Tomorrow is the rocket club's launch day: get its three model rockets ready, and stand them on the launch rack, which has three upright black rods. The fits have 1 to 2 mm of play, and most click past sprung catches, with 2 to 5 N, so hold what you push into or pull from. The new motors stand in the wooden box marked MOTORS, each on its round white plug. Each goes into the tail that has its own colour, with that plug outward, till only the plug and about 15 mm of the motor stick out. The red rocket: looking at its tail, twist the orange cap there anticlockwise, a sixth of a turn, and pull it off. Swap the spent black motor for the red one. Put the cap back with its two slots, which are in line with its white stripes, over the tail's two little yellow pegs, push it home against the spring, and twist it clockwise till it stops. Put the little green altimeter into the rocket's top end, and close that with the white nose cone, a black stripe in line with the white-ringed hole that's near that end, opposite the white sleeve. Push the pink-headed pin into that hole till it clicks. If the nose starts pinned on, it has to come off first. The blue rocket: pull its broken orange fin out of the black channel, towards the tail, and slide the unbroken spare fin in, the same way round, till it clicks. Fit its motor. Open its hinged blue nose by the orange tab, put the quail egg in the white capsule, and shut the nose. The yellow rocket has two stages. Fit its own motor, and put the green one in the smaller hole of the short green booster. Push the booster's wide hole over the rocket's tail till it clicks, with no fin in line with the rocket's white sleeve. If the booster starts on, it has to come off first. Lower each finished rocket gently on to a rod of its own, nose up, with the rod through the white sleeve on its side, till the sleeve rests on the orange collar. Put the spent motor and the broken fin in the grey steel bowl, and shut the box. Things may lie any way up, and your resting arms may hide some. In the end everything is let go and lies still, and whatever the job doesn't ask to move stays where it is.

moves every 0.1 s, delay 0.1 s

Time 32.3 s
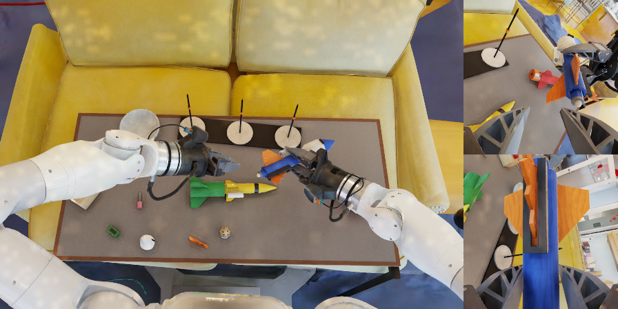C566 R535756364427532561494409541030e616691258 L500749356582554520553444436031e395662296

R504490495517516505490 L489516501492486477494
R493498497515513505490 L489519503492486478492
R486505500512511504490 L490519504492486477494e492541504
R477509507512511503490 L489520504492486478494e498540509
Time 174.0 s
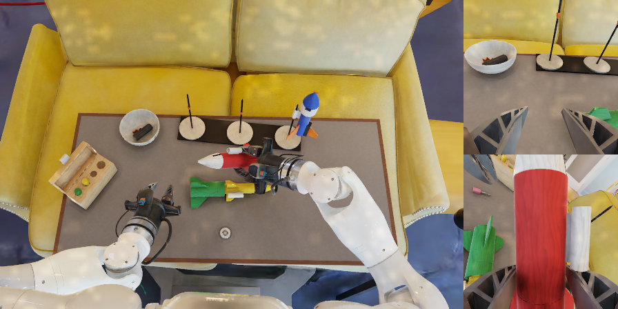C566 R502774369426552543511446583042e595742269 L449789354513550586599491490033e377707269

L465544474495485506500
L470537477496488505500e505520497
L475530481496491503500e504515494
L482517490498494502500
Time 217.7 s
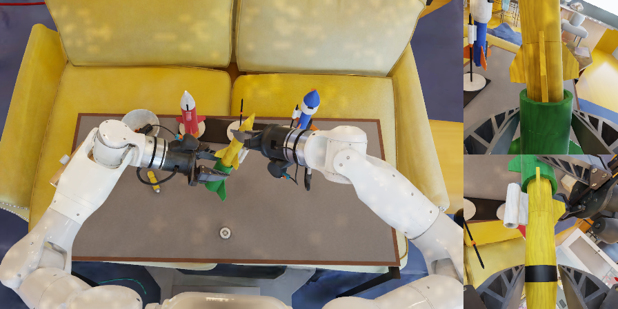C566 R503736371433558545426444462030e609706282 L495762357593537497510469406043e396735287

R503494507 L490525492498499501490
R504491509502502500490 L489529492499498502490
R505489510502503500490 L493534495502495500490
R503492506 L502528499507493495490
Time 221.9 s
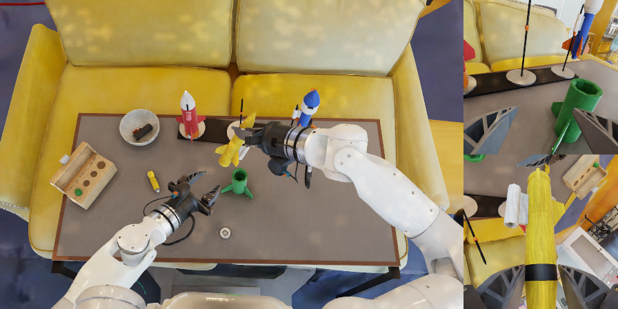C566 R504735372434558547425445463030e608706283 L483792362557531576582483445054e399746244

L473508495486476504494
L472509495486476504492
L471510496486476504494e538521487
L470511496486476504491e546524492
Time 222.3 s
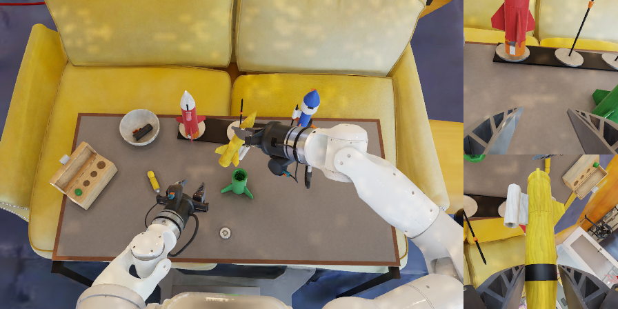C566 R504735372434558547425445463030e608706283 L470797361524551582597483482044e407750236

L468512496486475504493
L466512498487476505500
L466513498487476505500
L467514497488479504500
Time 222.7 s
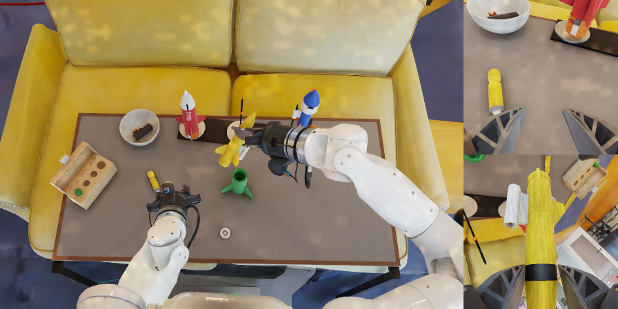C566 R504735372434558547425445463030e608706283 L455803359490568573598492521037e426759236

L471512498490483502500
L476509498493488502500
L484505499496493501500
L493503499498497500500e499501505
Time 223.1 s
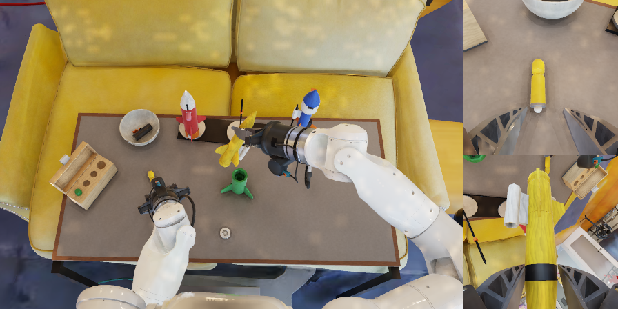C566 R504735372434558547425445463030e608706283 L445808358472576559591501542037e440764241

L497501500e496500503
L499499501
hold
hold
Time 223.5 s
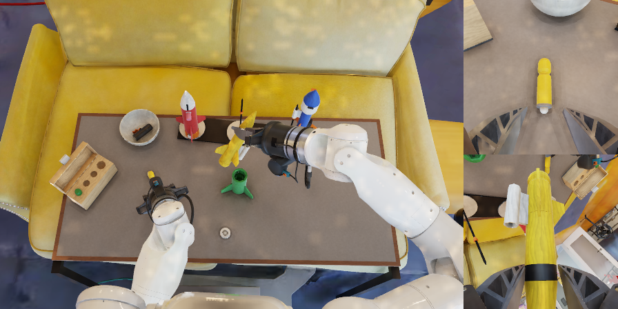C566 R504735372434558547425445463030e608706283 L443808358471576558590501544037e440764242

L499503502
L498506503501499501500
L497508504
L498508505
L497506505
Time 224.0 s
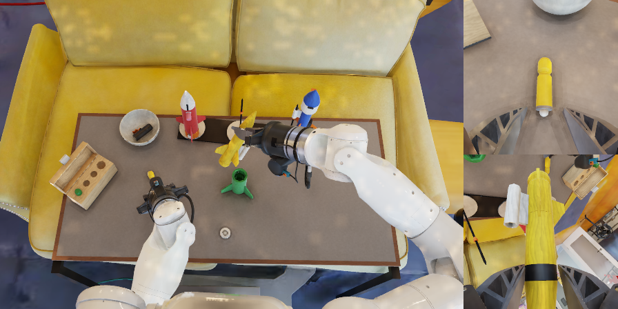C566 R504735372434558547425445463030e608706283 L443811359470576558590501544037e439764243

L497505504
L497503503
L497504504e492500506
L496505505e491500506
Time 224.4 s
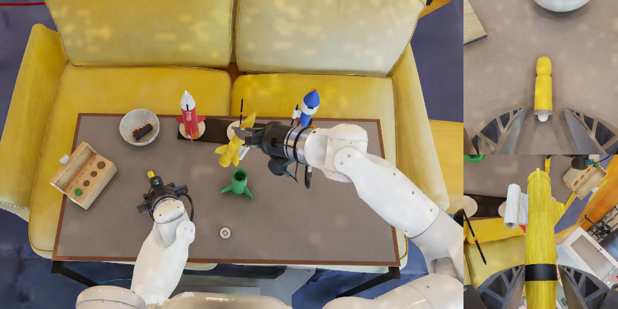C566 R504735372434558547425445463030e608706283 L442813361470576558590501544037e439764244

L498504503
L500501501500500500463
L501500501500500499463
L500500501500500499478
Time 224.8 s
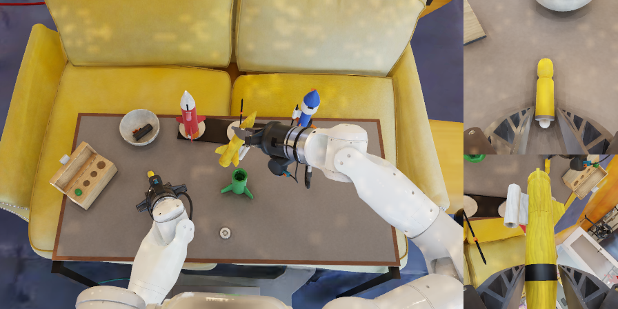C566 R504735372434558547425445463030e608706283 L441814362470576558590502545019e437764245

L500500500500500500483
L500500500500500500483
L500500500500500500483
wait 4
R499502504499500502490 L500494500
R497503507497501504490 L500488500
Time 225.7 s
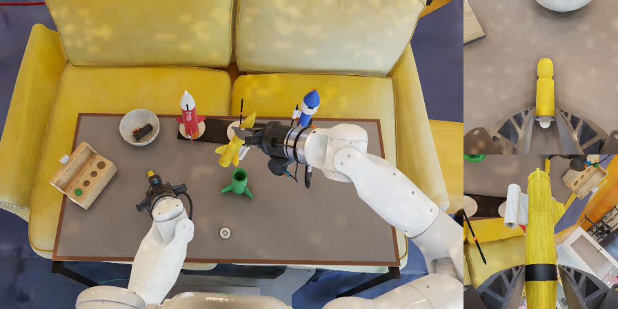C566 R504735373433558547426444463030e608706283 L441814362470576558590501545017e437764245

R496507513492502507490 L502479501502502499490
R494508517488502510490 L502474501503505499490
R496510520487503511490 L505473498507514499490
R496510520487503511490 L510472496511521498490e442478472
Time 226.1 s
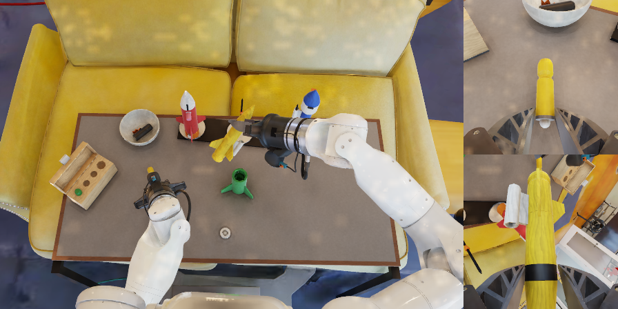C566 R501737378427555542433432472030e606709287 L443805362475574563592499538017e433762243

R497509515491502508490 L513472492513524498490e432467469
R498506512495502505490 L517471492514525497490
R498504505497501503490 L518473491513526498490
R499502501 L518474491513526498490
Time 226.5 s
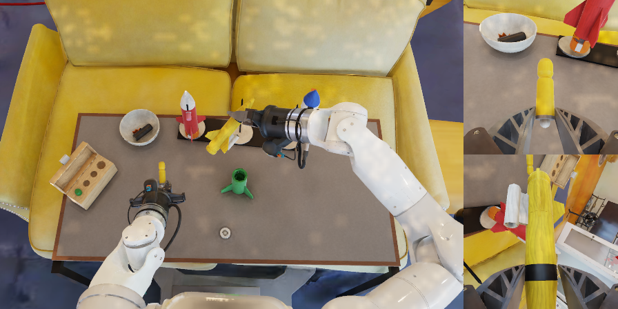C566 R500739384423551538440422481030e603711291 L450794360505561579599489502017e408749233

L519475492514526498490
L519476492514526498490
L519479493513526499490
L518479495513525499490
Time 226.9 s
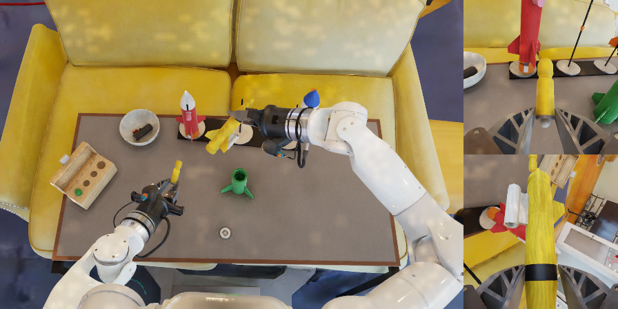C566 R500740384423551538440422482030e602712291 L460782356540542581591487462017e391732231

L519479498513525498490
L519480500513525498490
L517481507511519499490
L516484511508514499490
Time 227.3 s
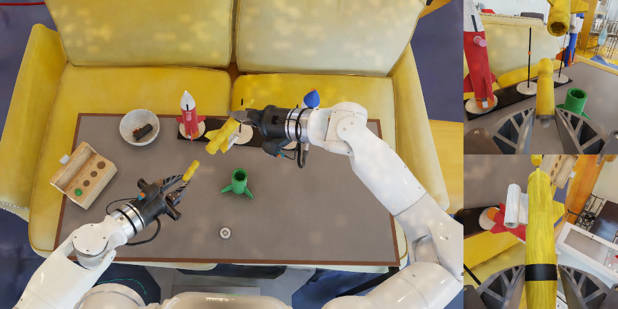C566 R500740384422550538440422482030e602712291 L469773355569526568571494430017e385726238

L514487510504507499490
L509490509
L506494504
L503497501
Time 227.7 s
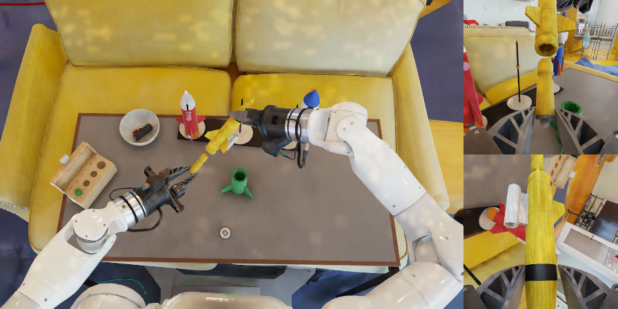C566 R500740384422550538440422482030e602712291 L473769358575522563565497424017e384728244

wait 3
L501498501
L502496503
L503495503
L504495503501501501490
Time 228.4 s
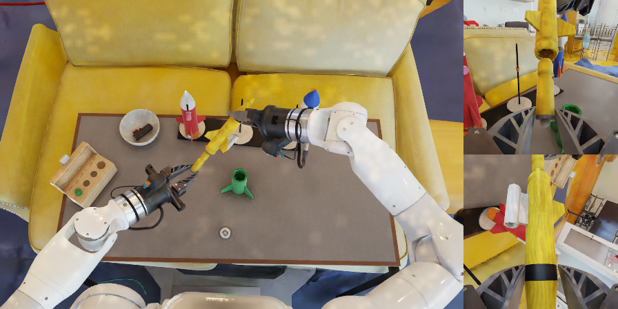C566 R500740384422550538440422482030e602712291 L474767359575522563565497424017e385729245

L504495503
L504496503
L505496503
L505496503
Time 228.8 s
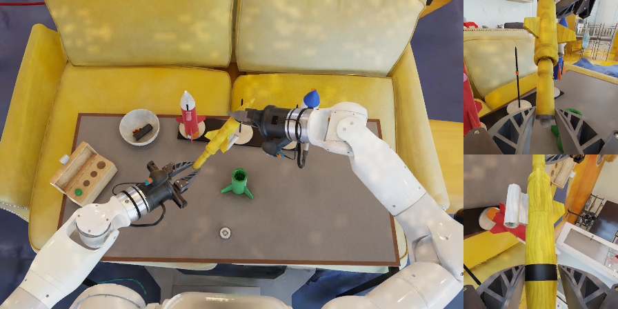C566 R500740384422550538440422482030e602712291 L475765361575522562564498423017e385729247

L505495503
L505495504
L506494504
L506494504
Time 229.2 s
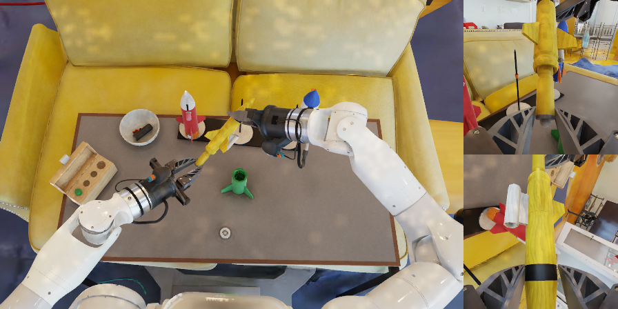C566 R500740384422551538440422482030e602712291 L477764362575522562564499423017e385730248

L506494505
L506494505
L506493505
L507493505
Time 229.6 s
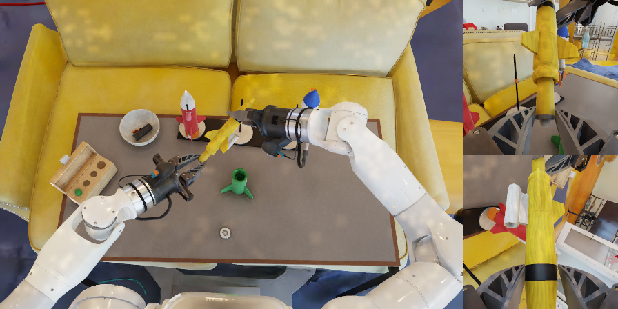C566 R500740384423551538440422482030e602712291 L479762364575522562564499423017e386732250

L507493505
L506494505
L506494505
L506494505
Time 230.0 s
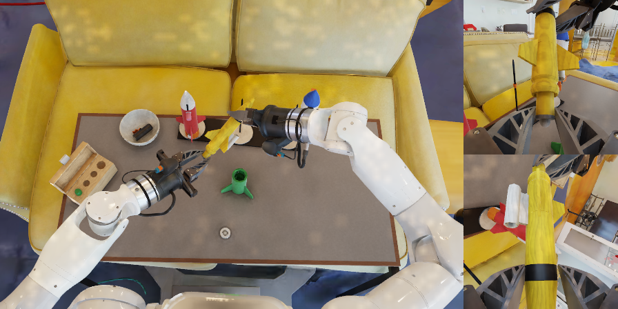C566 R500740384423551538440422482030e602712291 L482759366575522562564499423017e387733252

L506494505
L506494505
L505493504
R497500497 L505492504
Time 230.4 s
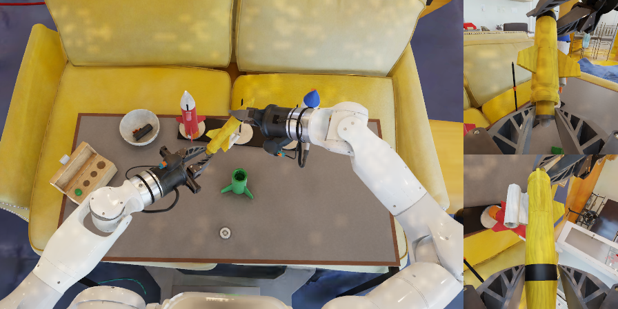C566 R501740385423551539440422483030e602712291 L484758368575523562564498423017e388735255

R496500496 L505491503
R495500495 L506490503
R495501495 L506489503
R494501494 L506488503
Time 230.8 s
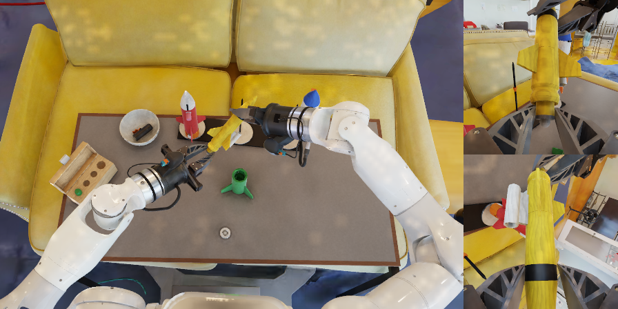C566 R502739386424551540439422483030e603711291 L485758369574524562564498424017e388736256

R493502493 L506489502
R493502492 L505489501
R492502491 L504490500502500498490
R492502491 L504489500
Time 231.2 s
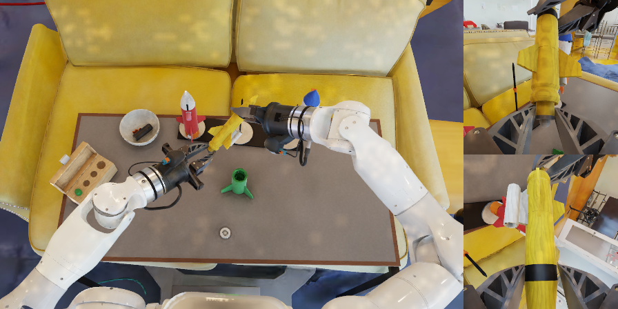C566 R503739386424551541439422483030e603711291 L485758370574525562565498424017e388736257

R492502491499497500490 L504489500502501498490
R492502491499497500490 L504490500502501498490
R492503491 L504490500
R492503491 L504490500
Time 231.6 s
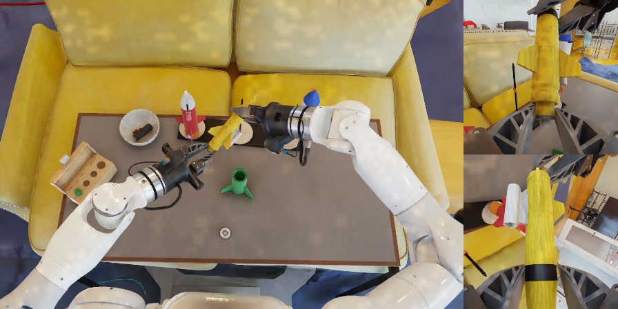C566 R502739386424551541439422483030e603711291 L485758370574525562565498424017e388736256

R492503491 L504490500
R492503491 L503495500501500499516
R492503491 L501500501501500500516
R494503493 L497500497501500500512
R496502495 L494498493
R499502498 L487498487
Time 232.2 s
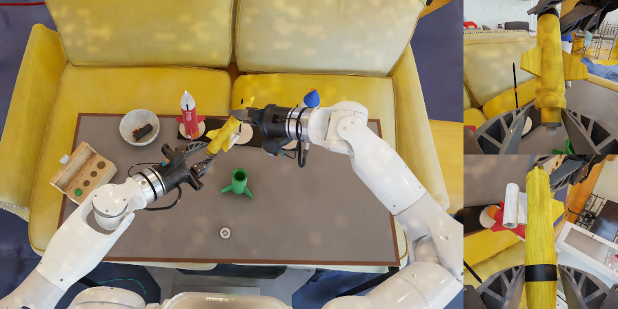C566 R500739384423550538440422482030e602711291 L484758369574524563565498424032e388735255

R501501501 L481499484
R502500502 L488514482499500502505
R501499502 L498527483498500503505
R501499502 L516540488497501504519
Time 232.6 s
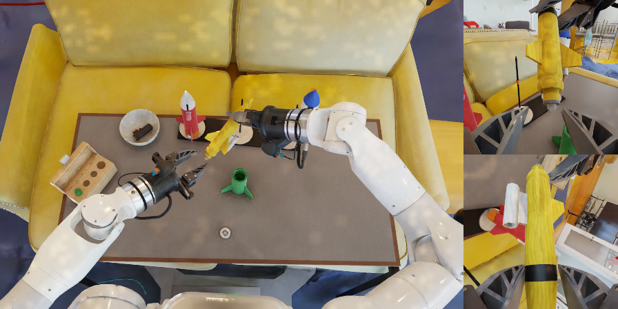C566 R500740384423551537440422482030e602712291 L479761363574525563565499424035e385731250

L529548495497501504517
L536550498497501503521
L537550499498500502513
L532543499498500502507
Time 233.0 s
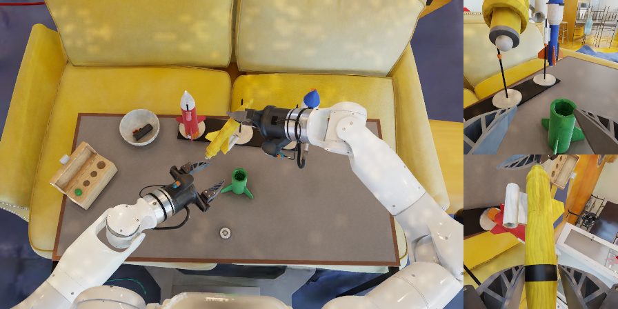C566 R500740384423551538440422482030e602712291 L490780361572531562565501424061e392740252

L526537498
L515524500
L509516499
L504506500
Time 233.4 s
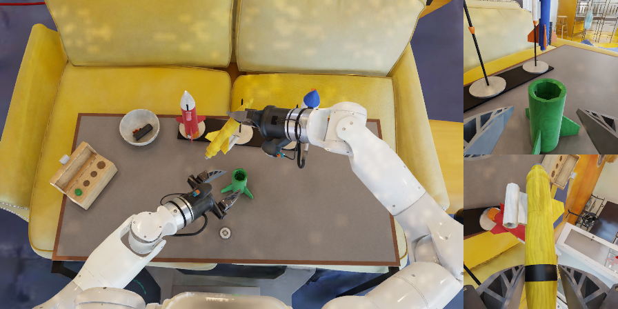C566 R500740384423551538440422482030e602712291 L499792360572533561565500424064e399748254

L502503499
hold
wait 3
L503502504
L507504507
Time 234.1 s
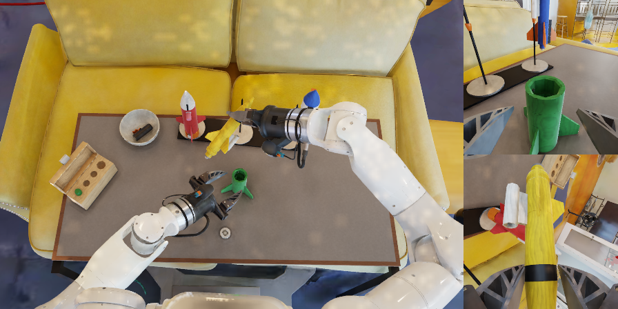C566 R500740384423551538440422482030e602712291 L500794361572533561565501424064e401749254

L510505508499501501500
L509505507
L508503507
L506504505
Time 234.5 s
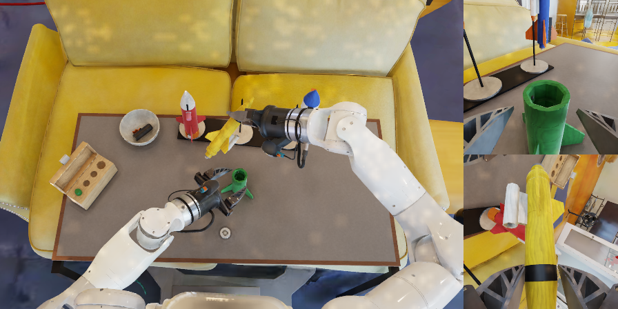C566 R500740384423551538440422482030e602712291 L503795363572534561564501423064e403751257

L505503503
L504503503
L505503503
L505503504
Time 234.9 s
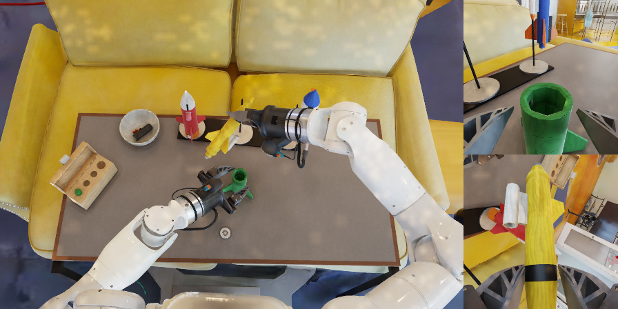C566 R500740384423551538440422482030e602712291 L505796365572534561564501423064e406753259

L504503503
L502502501500500500460
L501501500500500500460
L501500500500500500460
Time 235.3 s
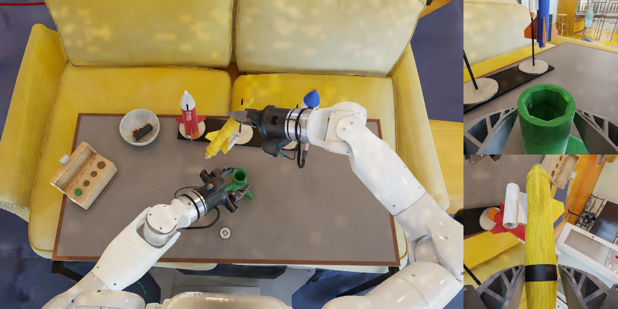C566 R500740384423551538440422482030e602712291 L507797366572534561564501423047e407754260

L500501500500500500460
L500501500500500500460
L500501500500500500460
hold
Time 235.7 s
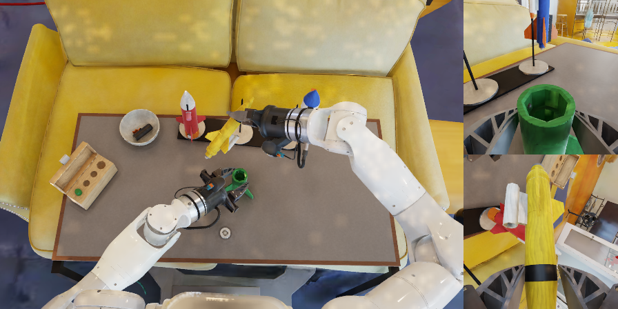C566 R500740384423551538440422482030e602711291 L507797366572533561564501423044e407754260

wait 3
R501499499501500498490
R502498499502500497490
R503497498506500493490 L500495499
R504498498509500489490 L500490499
R503496496512499485490 L499481500499502500490
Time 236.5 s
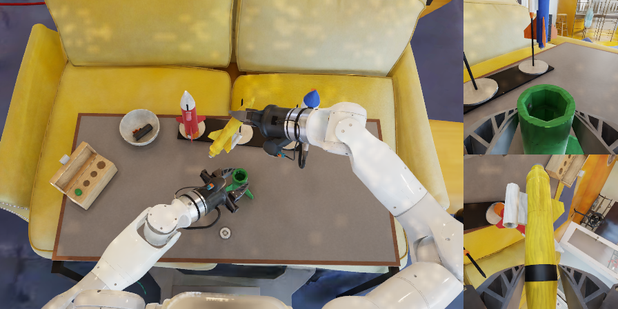C566 R502739384427555542434428478030e603710291 L507796366572534560564501423044e407753261

R503496496514498482490 L499475502498503500490
R503495495514498481490 L495475507495509502490
R503496495514499481490 L493479508491514504490
R502496495513499484490 L486481515490516506490
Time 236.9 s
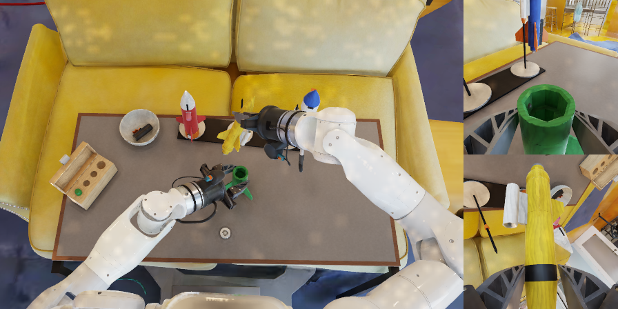C566 R504737384443563552418454466030e603707292 L506790366577541550556496417044e404750266

R501497495510498487490 L486483515488518506490
R501498497506499491490 L490480515491514505490
R500499497504499494490 L495477514495509503490
R500501498502499497490 L501481507498504501490
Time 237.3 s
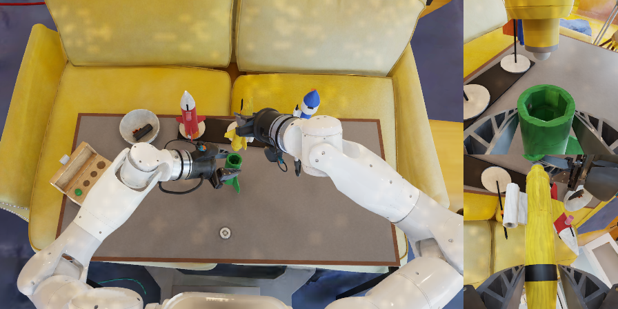C566 R505735383453565560412473461030e602705294 L502783371581553525537487408044e402743284

R500502498 L503484505
R500502498 L504490501
R500502499 L503492501
R500502499 L501496500
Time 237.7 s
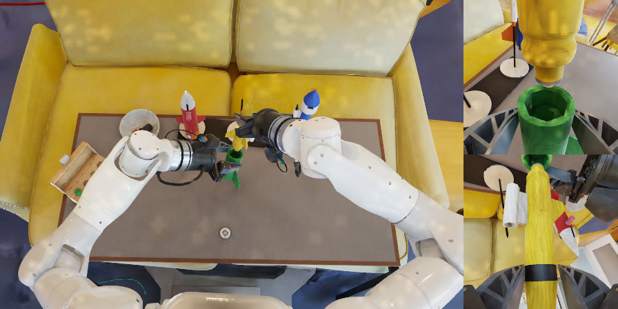C566 R505735383454565560412475460030e602705294 L503779372581554523535486408044e403741288

L501496500
L501496500
L501496500
L501498500
hold
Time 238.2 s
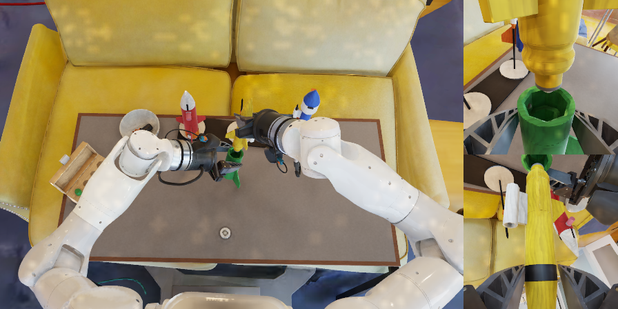C566 R505735383454565560412475460030e602705294 L503778372581554523535486407044e403741288

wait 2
L501498500499501499490
L501496500498502498490
L502494501499502498490
L502493501499502499490
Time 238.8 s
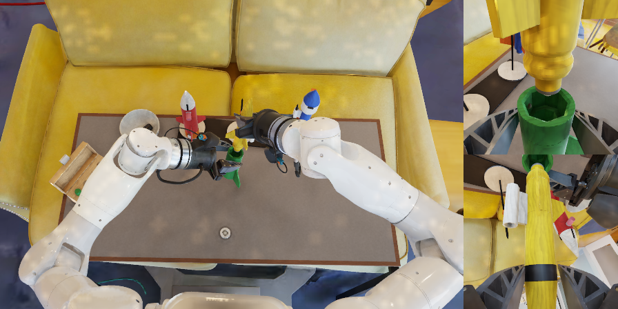C566 R505735383454565560412475460030e602705294 L503777372582553521534484407044e403741289

L503491502
L502491503
L503491502
L502491502
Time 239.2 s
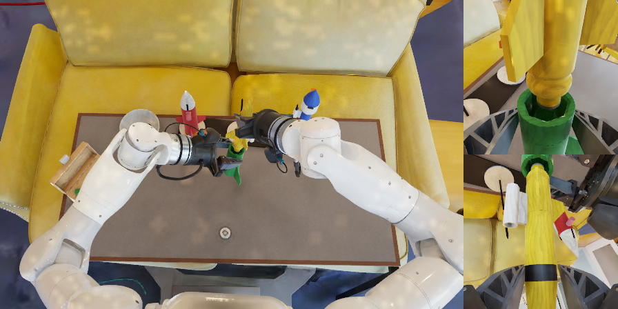C566 R505735383454565560412475460030e602705294 L503774373583553520533483407044e403740291

L503490502
L502492501
L503492501
L502493501
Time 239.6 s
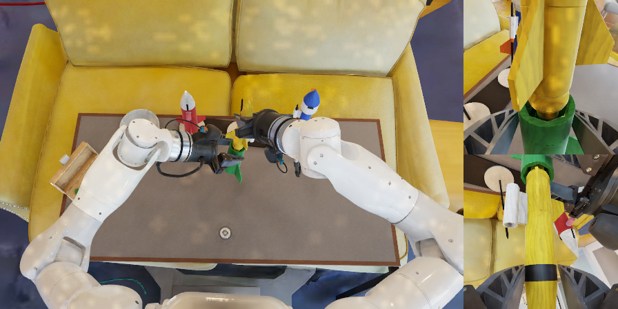C566 R505735383454565560412475460030e602705294 L504771374583553519532483407044e403739292

L502492501
L502492501
L502491502
L503490503
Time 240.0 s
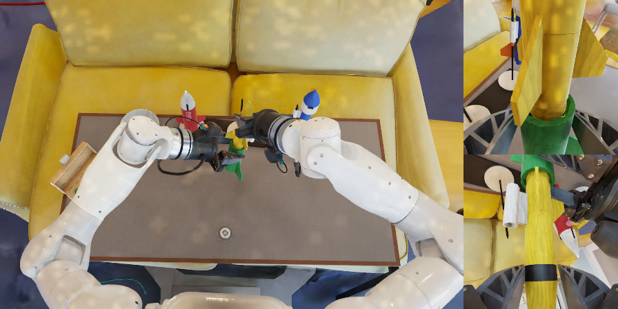C566 R505735383454565560412475460030e602705294 L504768375583553519532483407044e404738293

L503490503
L503488503
L502488502
L503486503
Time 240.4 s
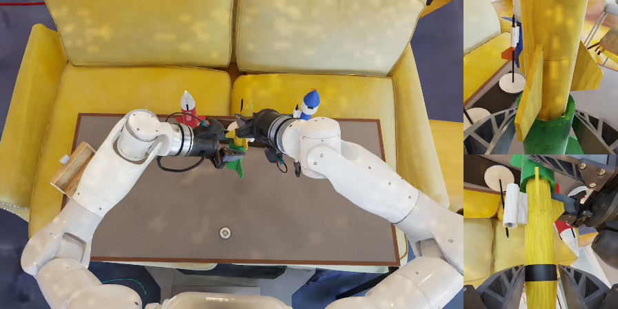C566 R505735383454565560412475460030e602705294 L505766375583553519533483407044e404738295

L503487503
R500502499 L504486503
R500504498 L504486503
R500505497 L505485503e497493505
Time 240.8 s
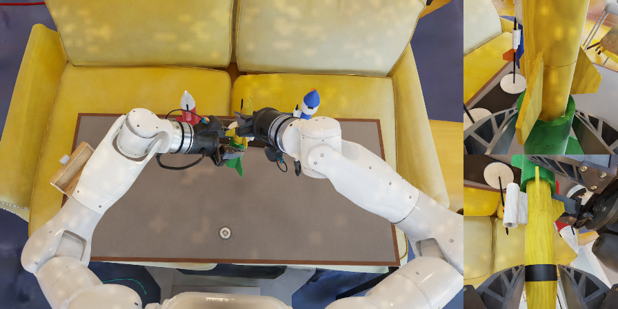C566 R505734383454564561412475460030e602705294 L505764376582554519533483407044e404737296

R500506497 L505486502e497493504
R499507496 L504488502502501498490
R499507496 L504488502503501498490
R499507496 L504488502502501498490
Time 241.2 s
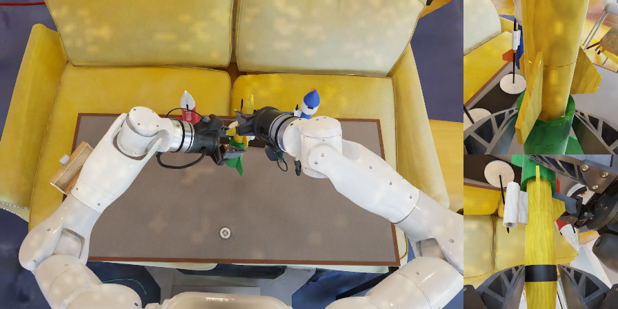C566 R506733384454564562412475460030e602705294 L505763376582554519533482407044e403735297

R499508496 L504488502502501498490
R499508496 L504489502502501498490
R499509495 L503490501
R498509495 L500500500500500500490
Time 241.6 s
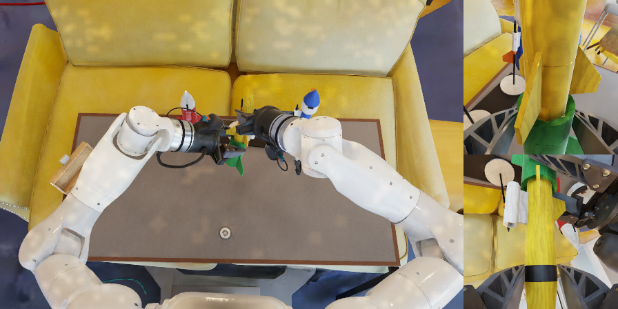C566 R506733384454564562412475460030e602704294 L505763376582554519533482407044e403735297

R498510494497499499490 L500500500
R498511494497499499490
R498511494
R498511494
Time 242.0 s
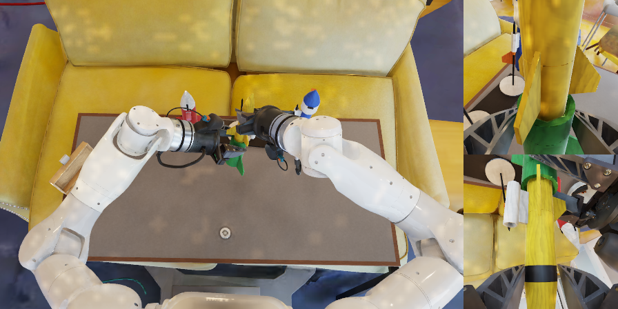C566 R506733384455564562411475461030e602704294 L505762376582554519533482407044e403735297

R498511494 L500500500500500500516
R498511494 L500500500500500500516
R498510495 L499501500500500500513
L496513498
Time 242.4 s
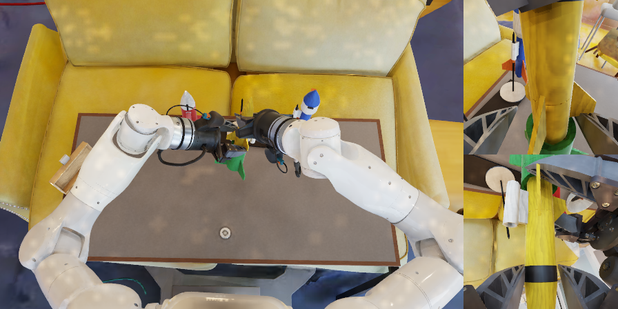C566 R506736383455566560412475461030e602705294 L506759377583552519532483407057e404735297

L497512498
L497508499
L498505499
L493503497
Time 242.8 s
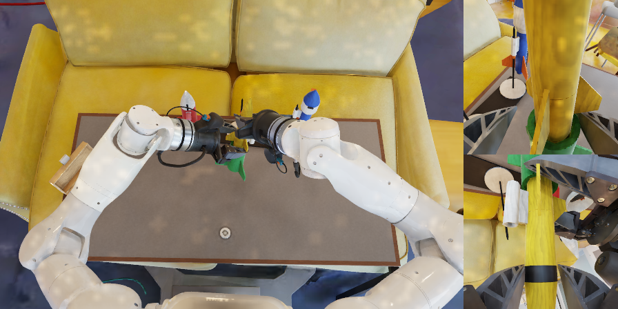C566 R505736382454566560412475460030e602705294 L506761376583553519532483407058e403735297

L488502496
L480498494
L475497491
L468499493502494499500
